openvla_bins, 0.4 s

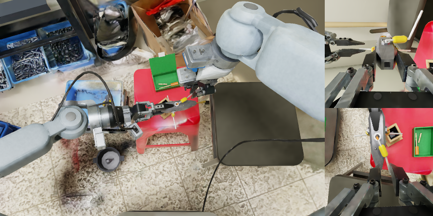R 91 -41 726, -20 36 91, -23 -92 31, 16. L 21 -1 756, 96 -14 26, -19 35 92, 29. Camera 1285, -1 -31 -95

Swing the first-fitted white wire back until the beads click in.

132 134 123 128 128 128 40 129 128 127 128 128 128 0
